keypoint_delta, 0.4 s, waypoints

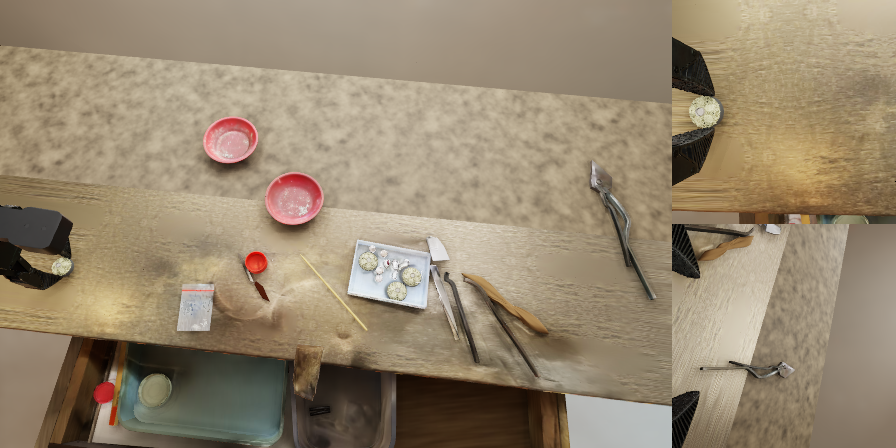R 482 486 39, -24 59 77, 96 3 27, 95. L -451 633 180, 0 100 -1, -13 -1 -99, 31. Camera 654, 0 93 37, 100 0 0

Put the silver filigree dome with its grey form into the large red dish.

L509457510505500534496499473
